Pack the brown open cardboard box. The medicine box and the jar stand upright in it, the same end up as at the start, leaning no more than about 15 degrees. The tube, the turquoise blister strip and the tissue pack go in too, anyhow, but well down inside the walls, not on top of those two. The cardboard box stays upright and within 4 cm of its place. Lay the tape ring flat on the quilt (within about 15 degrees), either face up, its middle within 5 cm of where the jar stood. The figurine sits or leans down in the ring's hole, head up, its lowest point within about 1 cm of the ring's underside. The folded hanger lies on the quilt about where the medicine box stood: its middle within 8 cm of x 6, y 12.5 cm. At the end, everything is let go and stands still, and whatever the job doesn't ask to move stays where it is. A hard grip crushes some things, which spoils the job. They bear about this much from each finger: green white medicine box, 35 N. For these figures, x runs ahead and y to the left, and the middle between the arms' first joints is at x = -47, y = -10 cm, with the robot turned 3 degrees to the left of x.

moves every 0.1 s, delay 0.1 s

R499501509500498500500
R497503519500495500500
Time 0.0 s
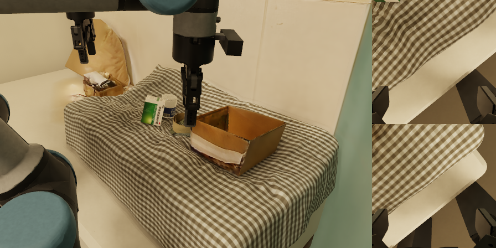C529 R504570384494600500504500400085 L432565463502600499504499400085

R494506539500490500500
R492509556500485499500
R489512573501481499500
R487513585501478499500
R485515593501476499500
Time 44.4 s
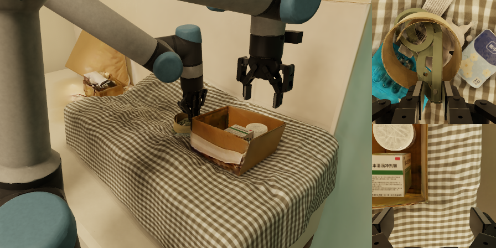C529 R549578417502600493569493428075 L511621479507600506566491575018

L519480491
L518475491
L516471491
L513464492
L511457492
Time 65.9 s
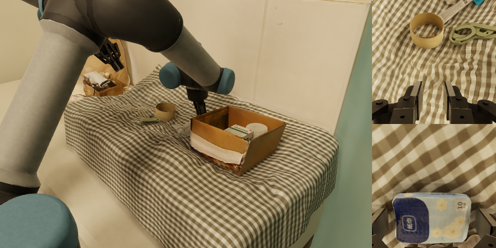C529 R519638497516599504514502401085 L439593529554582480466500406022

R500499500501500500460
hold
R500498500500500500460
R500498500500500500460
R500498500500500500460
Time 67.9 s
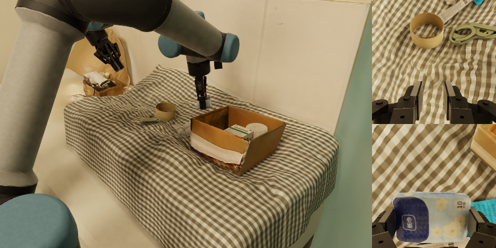C529 R519610490514599500480502402066 L439593529554582480466500406022

R519458437500559504490
R527470427500560504490
R531483422501557503490
R533492421500555503490
R529497433500545503490
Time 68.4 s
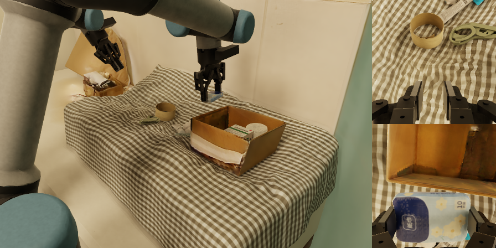C529 R525599472508599494432501427066 L439593529554582480466500406022

R524500445500536502490
R516501463500524502490
R509501477500515501490
R505501488500508500490
R502501494500504500490
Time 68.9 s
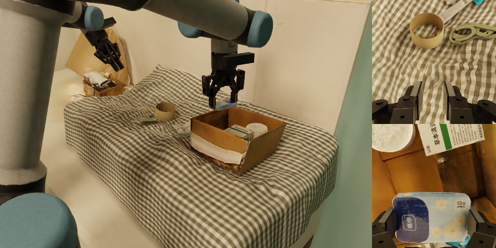C529 R532599456503600492410499456065 L439593529554582480466500406022

R501501497
hold
hold
hold
hold
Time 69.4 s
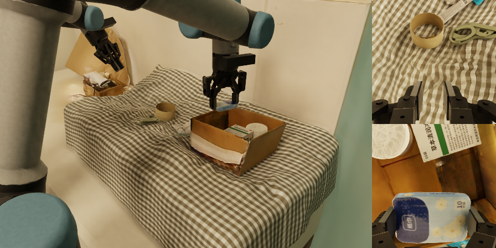C529 R532599456503600492409499457065 L439593529554582480466500406022

hold
R501509500
R503518498
R503535496
R503551495
R503564494
R503571494
R502567494
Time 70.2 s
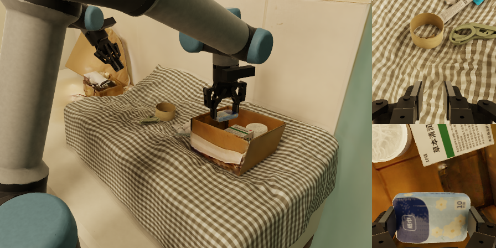C529 R533609455504600492409500458065 L439593529554582480466500406022

R501561495
R501550495
R500541496
R500529497
R500519498
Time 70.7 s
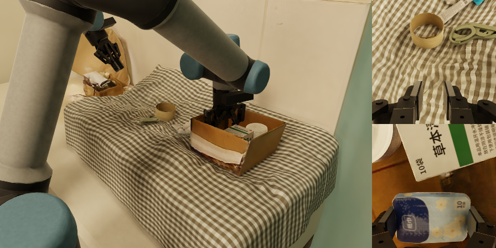C529 R533626453504600492409500458065 L439593529554582480466500406022

R500512499
R500508499
R500506499
R500505499
R500504499
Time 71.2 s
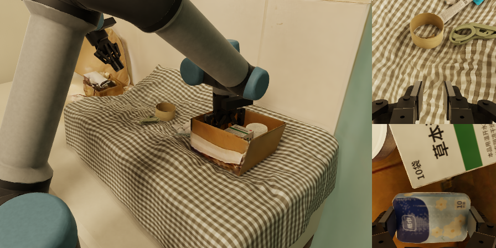C529 R534628453503600492409500458065 L439593529554582480466500406022

R500503499
hold
hold
hold
hold
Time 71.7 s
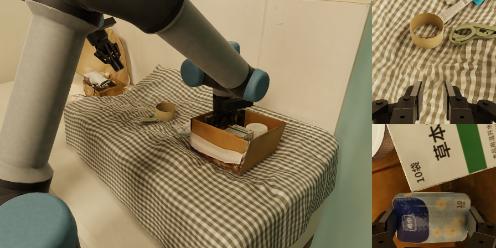C529 R534629453503600492410499457065 L439593529554582480466500406022

hold
R500499500500500500514
R500499500500500500511
R500499500500500500511
R500499500500500500511
R500499500500500500509
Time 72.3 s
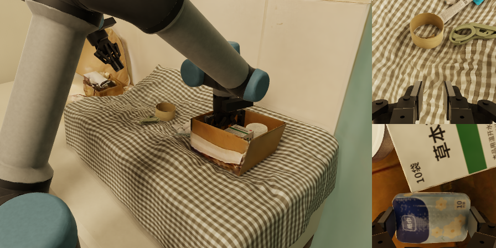C529 R533629453503600492410499457077 L439593529554582480466500406022

hold
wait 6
R500488502
R499478503
R499456504
R498437506
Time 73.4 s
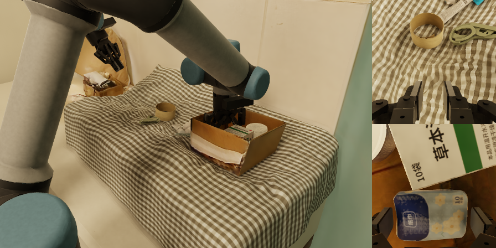C529 R533627453503600491410499457076 L439593529554582480466500406022

R495423510
R493415514
R483423529495502501500
R475434542489503502500
R465454559482505503500
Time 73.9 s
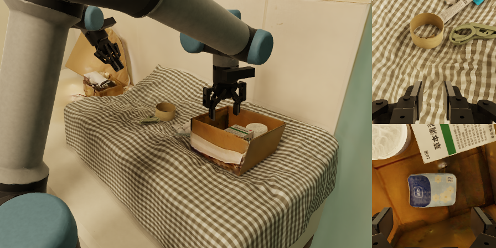C529 R531604458502599490409498458076 L439593529554582480466500406022

R457472572477507504500
R453499578475507504500
R452522579475507504500
R454545576476506504500
R456561571478506504500
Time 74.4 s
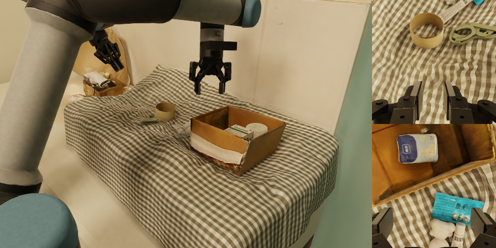C529 R520600480497594467407485467076 L439593529554582480466500406022

R460569565480505504500
R463572560481505503500
R469562548484504503500
R474553538487504502500
R481537525491502502500
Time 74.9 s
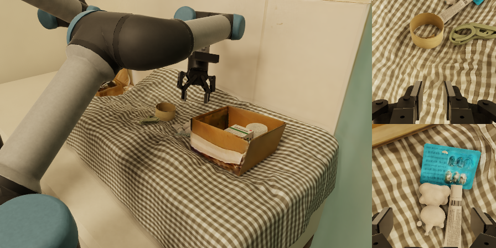C529 R510616497492587451406477475076 L439593529554582480466500406022

R487525514495502501500
R492516507497501501500
R495511504
R496508502
R497507501
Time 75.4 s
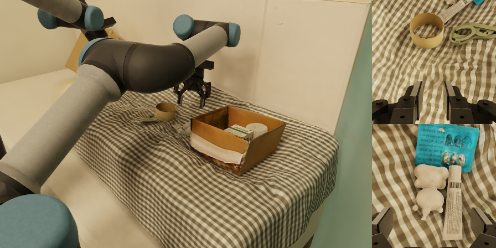C529 R507622502490584446406475478076 L439593529554582480466500406022

R497505501
R498504500
R499502500
hold
hold
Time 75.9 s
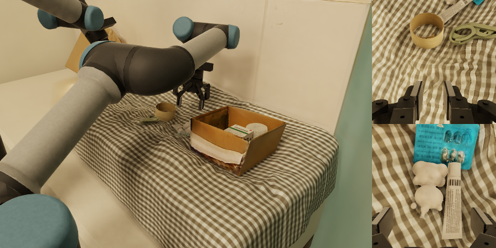C529 R506624502490583446406474478076 L439593529554582480466500406022

hold
hold
R502506496500500500472
R503513492500500500472
R503521486500500500472
R503527481
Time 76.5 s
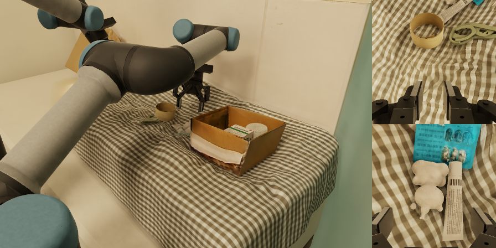C529 R506627501489583446406473478064 L439593529554582480466500406022

R502527480501500499484
R501526480
R500522482
R500518484
R500511489
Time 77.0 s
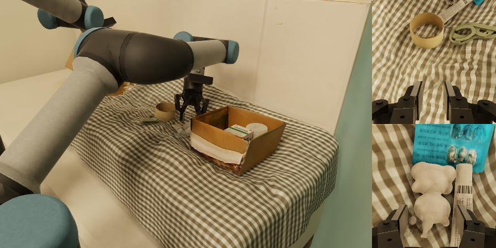C529 R506636495490583446406474478048 L439593529554582480466500406022

R501505493
R502501496
R502498498
R502497499
R502497499
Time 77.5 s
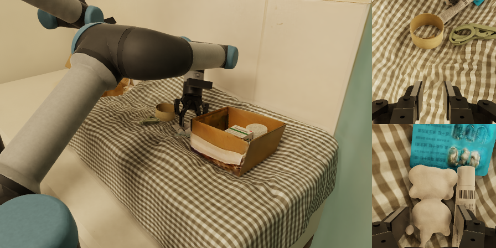C529 R506638494490584446406474478048 L439593529554582480466500406022

R502497499
R502497499
R502497500
R502498500
R502498500
R502498500
R501498500
R501498501
hold
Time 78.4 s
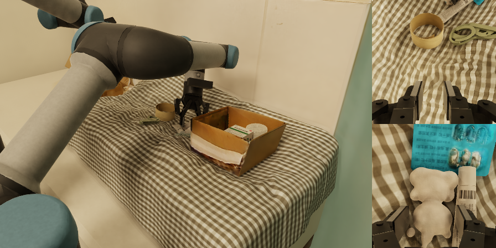C529 R506638493490584446406474478048 L439593529554582480466500406022

hold
hold
hold
hold
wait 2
R499501500500500500460
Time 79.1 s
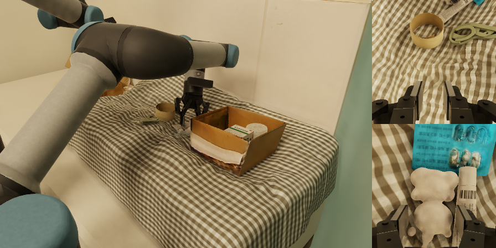C529 R506637493490584446406475478048 L439593529554582480466500406022

R499501500500500500460
R499501500500500500460
hold
R499501499500500501460
R499501499500500501460
